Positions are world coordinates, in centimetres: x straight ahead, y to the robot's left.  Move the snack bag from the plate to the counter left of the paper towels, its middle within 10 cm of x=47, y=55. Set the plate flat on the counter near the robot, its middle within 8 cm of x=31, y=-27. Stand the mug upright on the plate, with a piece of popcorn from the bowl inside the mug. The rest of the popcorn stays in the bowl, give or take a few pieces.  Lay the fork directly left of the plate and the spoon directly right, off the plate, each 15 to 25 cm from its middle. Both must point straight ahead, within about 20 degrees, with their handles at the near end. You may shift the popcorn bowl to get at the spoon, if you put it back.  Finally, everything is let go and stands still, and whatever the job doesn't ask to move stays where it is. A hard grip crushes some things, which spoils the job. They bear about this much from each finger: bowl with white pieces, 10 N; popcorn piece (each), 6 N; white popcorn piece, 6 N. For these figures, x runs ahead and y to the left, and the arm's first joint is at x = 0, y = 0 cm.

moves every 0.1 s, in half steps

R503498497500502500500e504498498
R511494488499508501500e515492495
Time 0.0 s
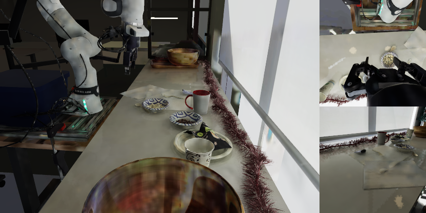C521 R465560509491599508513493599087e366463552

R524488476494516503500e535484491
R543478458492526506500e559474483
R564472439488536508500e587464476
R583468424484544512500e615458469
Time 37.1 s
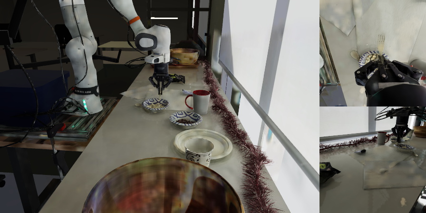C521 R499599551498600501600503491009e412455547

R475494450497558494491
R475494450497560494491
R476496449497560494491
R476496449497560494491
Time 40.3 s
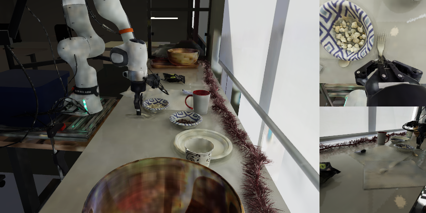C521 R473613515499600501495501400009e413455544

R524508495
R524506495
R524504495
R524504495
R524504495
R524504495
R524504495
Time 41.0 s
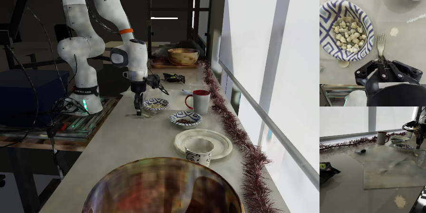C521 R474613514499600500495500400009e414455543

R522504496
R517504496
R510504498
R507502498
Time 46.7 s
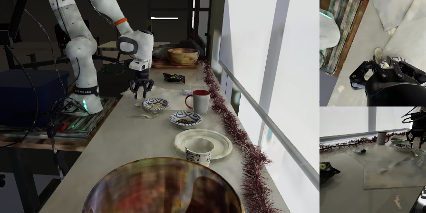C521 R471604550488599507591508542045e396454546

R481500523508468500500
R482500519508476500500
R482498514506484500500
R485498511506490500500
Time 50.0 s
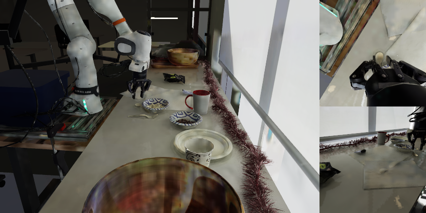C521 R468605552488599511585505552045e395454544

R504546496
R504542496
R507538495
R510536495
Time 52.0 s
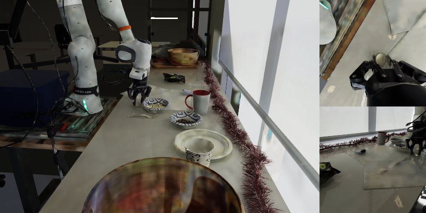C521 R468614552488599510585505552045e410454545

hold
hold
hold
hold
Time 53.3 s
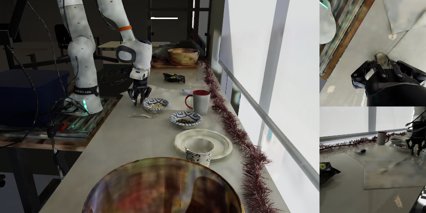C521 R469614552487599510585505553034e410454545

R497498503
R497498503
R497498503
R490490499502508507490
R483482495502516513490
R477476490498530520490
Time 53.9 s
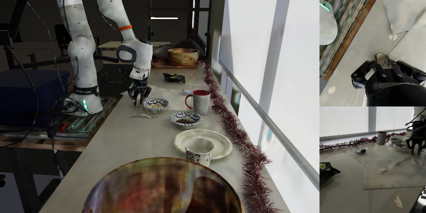C521 R468614552485598512586508550034e409454545

R474474487495544523490
R479454484491552519490
R482438484489556515490
R488426486488552510490
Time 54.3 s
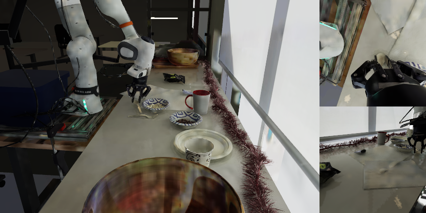C521 R465609551478596516594517528034e404454544

R491420486487548505490
R491440486487534502490
R489460485489520501490
R485482484489512501490
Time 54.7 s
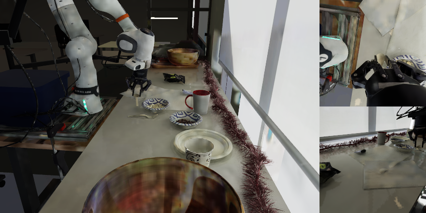C521 R466600552480596519598517513034e393455545

R481496482489506503490
R481500482489506503490
R484502482489504503490
R484500482489504503490
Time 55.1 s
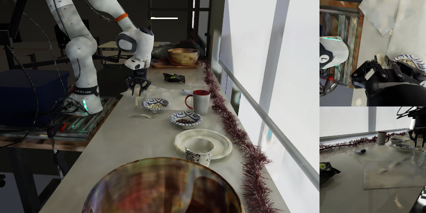C521 R466600552480596519598518512034e392455545

R484500482489504503490
R484500482489504503490
R484500482490504502490
R484500482490504502490
R485500481490504502490
R486500482490504502490
R486500482490502502490
R486500482490502502490
R486500482490502502490
R490498461490512502490
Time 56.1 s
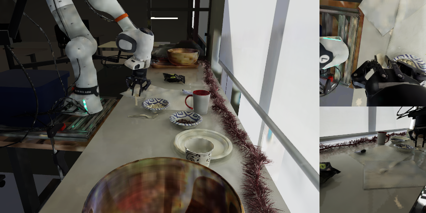C521 R466600551480596518598518511034e392455545

R493498439490520502490
R499498418490530502490
R503496405492536500490
R510496398493540499490
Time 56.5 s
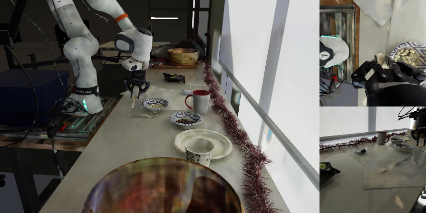C521 R466600541482597518598519498034e391455545

R515496395493542499490
R518496392491542498490
R519500390492542500490
R519504390492542500490
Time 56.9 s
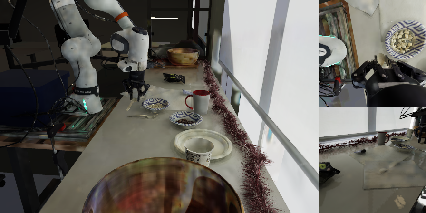C521 R467599527488597521596516478034e392455545

R519508390492542503490
R521512389492542503490
R521512389492542503490
R519514387492542503490
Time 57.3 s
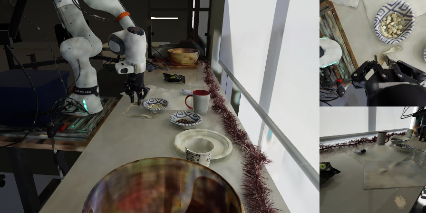C521 R470598512494598521590514458034e397454543

R519514387492542503490
R519514387494542503490
R521516389494542503490
R522516390494544503490
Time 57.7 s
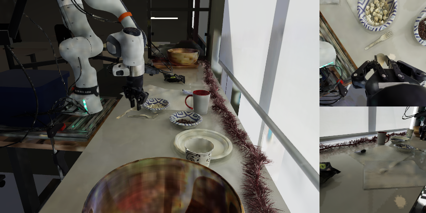C521 R472598497498598519580513442034e403454539

R523516391496544502490
R523518391496544502490
R523518391496544502490
R522518390496546502490
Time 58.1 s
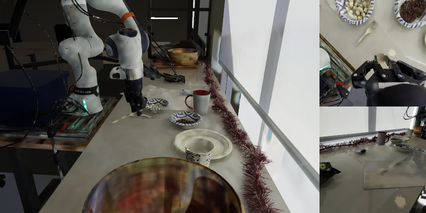C521 R474599483503598518567511427034e409455535

R522518390496546502490
R522518390497546500490
R522520390497544500490
R521520389497544503490
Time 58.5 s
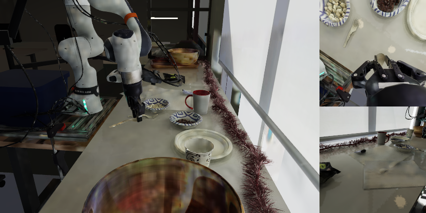C521 R477599468508598516550510414034e416457530

R522522387497544503490
R522522387497544503490
R523524389497544503490
R521526389499546501490
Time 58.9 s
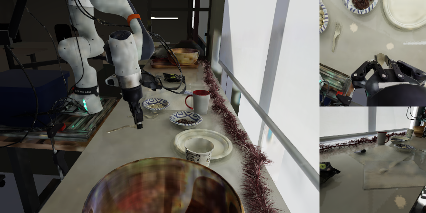C521 R479599453512599512532508406034e423460525

R521526389499546501490
R521526389499544501490
R521526389499544501490
R519528390499544501490
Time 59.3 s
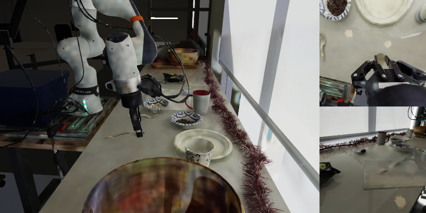C521 R482600439515598508512506401034e429464519

R519530396499544501490e566550455
R513528420500534503490e556542465
R511542440500526503490
R512550457502518504490
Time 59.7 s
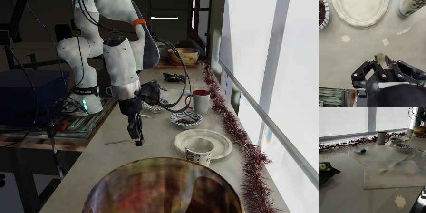C521 R483602428517598505497505400034e435468514

R511554467503516503490
R507550471500514503490
R505548477500510503490
R502542480499508501490
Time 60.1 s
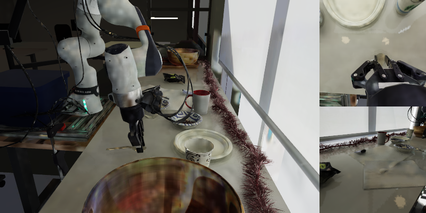C521 R484607426516599505494506400034e439472512

R502540483499506501490
R504538484499506501490
R504538487
R504538487
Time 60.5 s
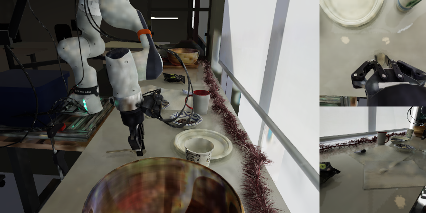C521 R484610425516599505492507401034e441473510

R502534486
R502528486
R502524486
R504520487
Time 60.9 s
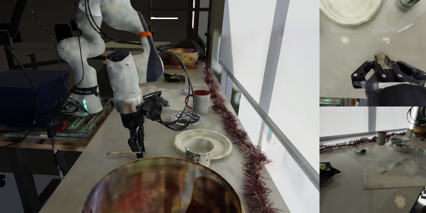C521 R484612425515599505492507401034e442474510

R504518487
R502518489
R502518489
R502520489
R502520489
R502520489
R501520487
R501518487
R501518490
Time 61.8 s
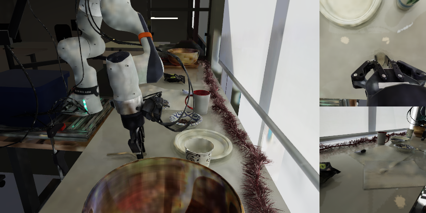C521 R484613425516599505491506401034e442475509

R501514493
R501512493
R501510493
R501510493
R501510493
R501510493
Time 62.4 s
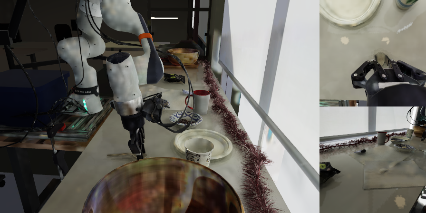C521 R484613424516599504491506401034e442475509

R501508496
R500506497
hold
hold
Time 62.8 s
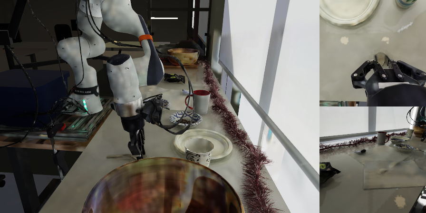C521 R484614424516599504490506401034e443476508

hold
hold
R500500500499498499515
R500500500500500500515
R500500500500500500515
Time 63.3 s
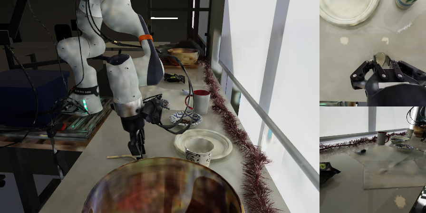C521 R484614423516599504491505401045e443476508

R499500501500500500509
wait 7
R499480501
R499458501
R503436506499496499500
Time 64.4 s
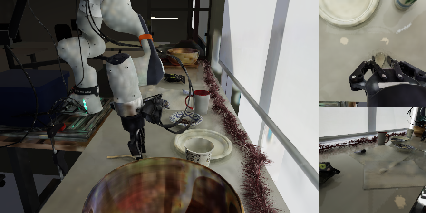C521 R485613423517599503491505401049e442475509

R505416510499490499500
R509424522494476497500
R513442536490464496500
R513464548486454495500
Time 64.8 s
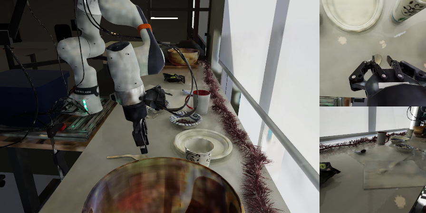C521 R488604422520598500502500400049e439472512

R514480553483450495500
R515488555481450494480
R518488552483450492480
R518488549483450489484
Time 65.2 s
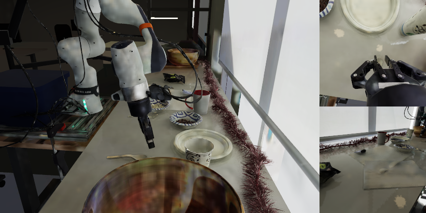C521 R493604427523597496527490404032e437469514

R515486543481450488494
R513484542481450488500
R513484542481450488500
R516484542480450490500
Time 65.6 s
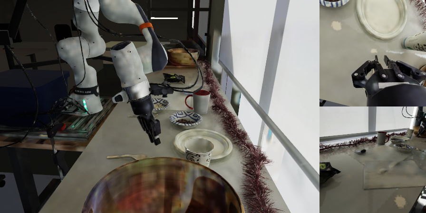C521 R497604431531595494550478416030e435468515

R517486543480450490500
R517488543481450491500
R517488543481450491500
R517490540481450491500
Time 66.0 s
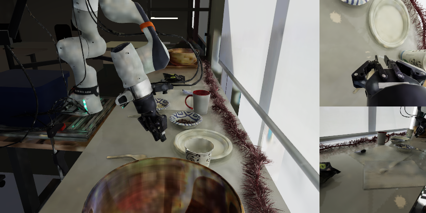C521 R502603436537593493568468434030e434468515

R517490540480450490500
R517490540480450490500
R517490540480450490500
R517492537480450490500
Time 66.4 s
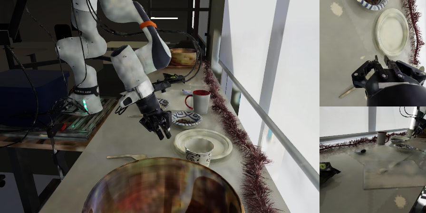C521 R506604440544589494580458457030e433467514

R517492537480450490500
R508492529484464494500
R507494528488468495500
R507496528490470496500
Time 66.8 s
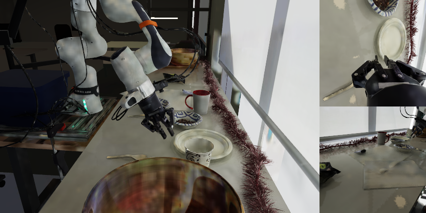C521 R509604443549587495584452477030e433467514

R508496529491470495500
R507498528494476495500
R507498525494476495500
R507500525494476495500
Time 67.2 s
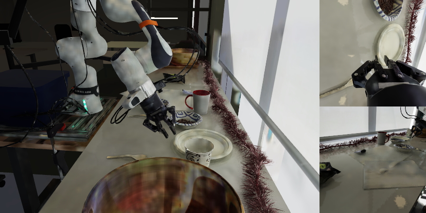C521 R511603445551586497585449490030e433467514

R508500527494474495500
R505500521496482496500
R501500517500488497500
R498502514501494499500
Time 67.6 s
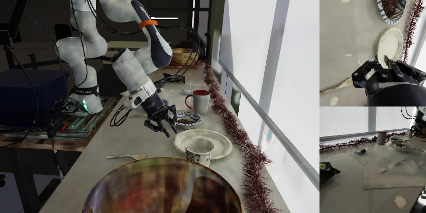C521 R512603446553585498585447499030e432467513

R498502511
R498502511
R498502511
R498502511
R498502511
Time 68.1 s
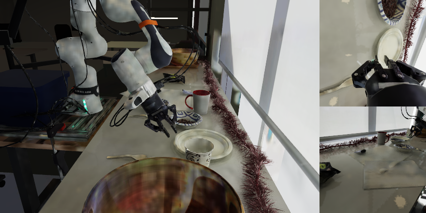C521 R512603447553585498585447500030e432467513

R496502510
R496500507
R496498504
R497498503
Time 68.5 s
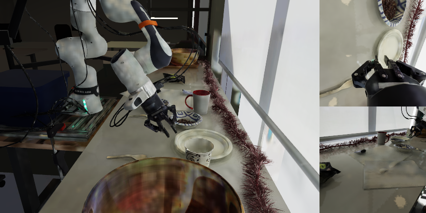C521 R512604448553585500585447500030e432468513

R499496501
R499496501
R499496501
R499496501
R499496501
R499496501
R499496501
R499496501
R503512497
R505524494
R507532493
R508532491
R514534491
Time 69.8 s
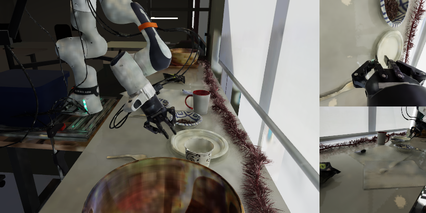C521 R511606448553585500585447500030e433468512

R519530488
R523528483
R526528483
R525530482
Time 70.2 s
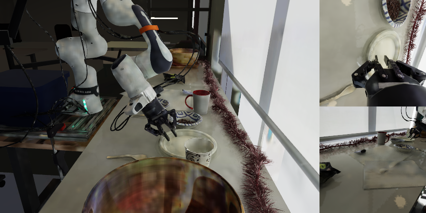C521 R513609449553585501585447500030e434470511

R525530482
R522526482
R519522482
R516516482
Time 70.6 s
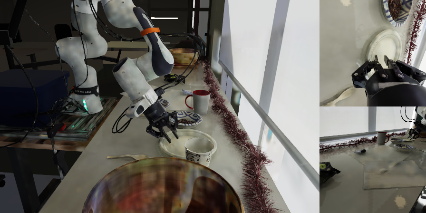C521 R514611449554584502584446500030e436471510

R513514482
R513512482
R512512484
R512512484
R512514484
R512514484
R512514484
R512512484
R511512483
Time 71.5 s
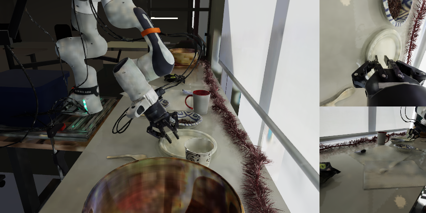C521 R514611448554584501584446500030e436471509

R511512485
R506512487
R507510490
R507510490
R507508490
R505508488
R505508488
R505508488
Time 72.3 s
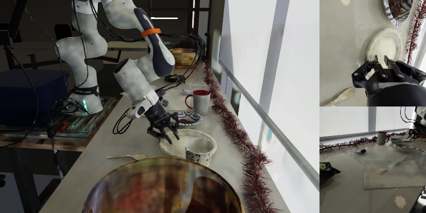C521 R515611448554584501584446500030e436472509

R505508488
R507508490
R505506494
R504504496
